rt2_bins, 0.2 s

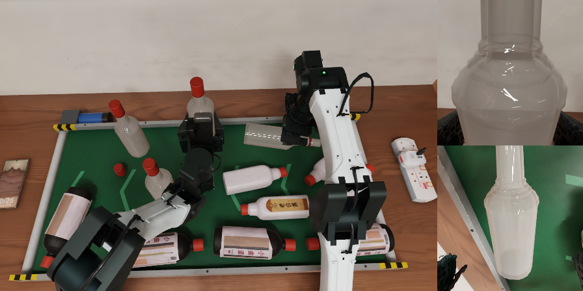R 504 -220 158, 19 11 -98, -97 18 -17, 95. L 503 17 222, 100 1 2, 1 -100 1, 67. Camera 78 -37 843, 48 1 -88, -1 -100 -2

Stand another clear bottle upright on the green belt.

0 128 128 128 128 128 128 0 129 128 113 128 126 129 185
